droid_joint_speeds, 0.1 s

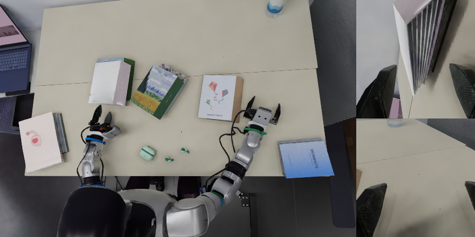R joints -17 -25 -27 35 15 -3 8, 349 -409 35, 89 -40 -21, -39 -92 5, 82. L joints -2 17 10 -2 61 -15 -13, 342 211 49, 97 -12 -22, -24 -16 -96, 55. Camera 134 -206 870, 19 14 -97, -1 -99 -15

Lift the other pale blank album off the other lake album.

[0.00, 0.00, 0.00, 0.00, 0.00, 0.00, 0.00, 0.00, 0.01, 0.01, 0.01, 0.03, -0.01, -0.02, 0.02, 0.31]
